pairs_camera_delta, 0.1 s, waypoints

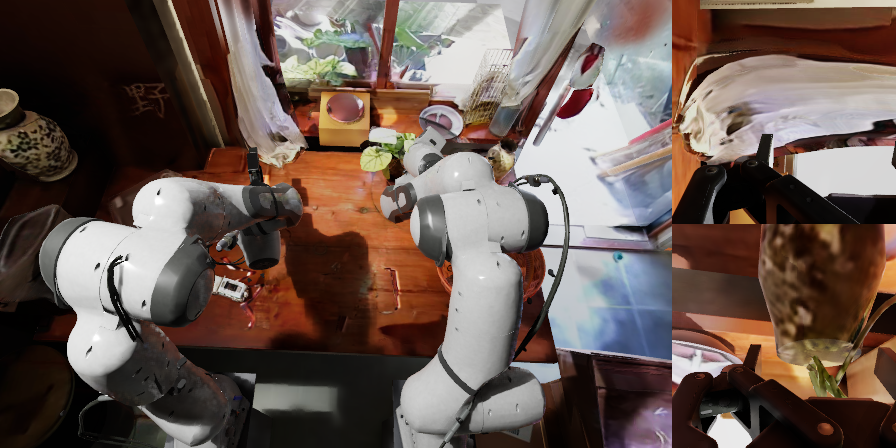R 212 -237 1304, -5 -31 95, -100 9 -3, 89. L -223 -176 1151, -17 -79 59, -1 -60 -80, 89. Camera 1156, 0 -48 -88

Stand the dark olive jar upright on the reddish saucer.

R: position x=-3 y=-8 z=+21 rotation rx=-0.1 ry=+0.0 rz=+0.8 grip=-1 | L: position x=+0 y=+0 z=+1 rotation rx=-0.1 ry=+0.3 rz=+0.1
